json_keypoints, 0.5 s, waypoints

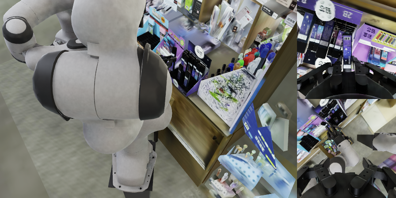R 184 -102 429, -1 -3 -100, -54 -84 3, 85. L 356 -66 118, 97 9 -23, -15 95 -28, 22. Camera -125 -739 925, 27 52 -81, 88 -47 0
{"right": {"points": [185.1, -99.0, 549.1, 212.4, -58.2, 427.7, 155.7, -146.4, 430.7]}, "left": {"points": [240.2, -76.1, 145.8, 353.2, -45.7, 111.8, 359.6, -85.3, 123.7]}}

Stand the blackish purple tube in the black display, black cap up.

{"left": {"points": [239.2, -77.6, 131.0, 352.8, -56.5, 97.1, 356.3, -75.8, 102.9]}}
